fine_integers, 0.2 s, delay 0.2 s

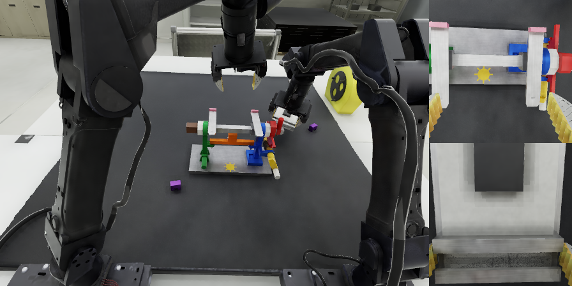R 488 -204 84, 30 -2 -95, -39 -91 -10, 78. L 338 -15 279, 34 -10 -93, 5 -99 12, 70. Camera -155 38 522, 76 -1 -65, 2 -100 4
48767,-20413,8449,-29975,6402,-4656,7835,33756,-1535,27874,29793,1027,5232,6981

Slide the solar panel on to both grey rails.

48277,-21600,12883,-26754,8290,-5631,3790,36219,-1623,30414,26877,2619,3443,8820
